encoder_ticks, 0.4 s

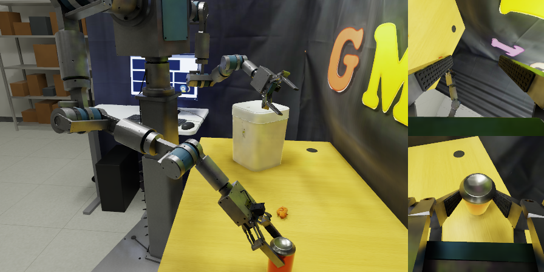R joints 104 -76 -87 -65 23 36 -13, 572 -411 85, 70 0 -71, -2 -100 -1, 64. L joints -89 -93 139 -111 4 40 -109, 527 -45 399, 64 -71 -30, 43 0 90, 93. Torso joints 248. Base. Camera 592 -1022 620, -34 88 -34, 93 36 0
3228,1183,1053,1312,2310,2454,1902,64,1041,985,3634,786,2092,2504,811,93,248,0,0,2048

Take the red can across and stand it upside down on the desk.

3231,1183,1052,1318,2312,2449,1898,23,1041,985,3634,786,2092,2504,811,93,248,0,0,2048
